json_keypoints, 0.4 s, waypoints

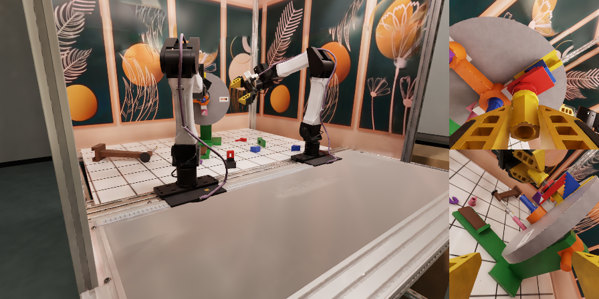R 345 -136 278, 29 91 -28, 77 -4 64, 92. L 362 52 305, 83 -55 4, -33 -45 83, 24. Camera -667 608 328, 80 -54 -26, -55 -83 0
{"right": {"points": [309.7, -245.5, 311.7, 301.7, -133.4, 241.6, 387.4, -138.3, 313.6]}, "left": {"points": [262.1, 117.9, 300.6, 354.8, 41.9, 323.2, 369.3, 61.5, 286.8]}}

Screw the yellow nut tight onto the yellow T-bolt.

{"right": {"points": [309.3, -245.4, 313.0, 300.1, -133.4, 242.6, 387.0, -137.9, 314.7]}, "left": {"points": [267.3, 114.5, 299.5, 358.9, 35.5, 305.0, 376.6, 62.6, 303.7]}}
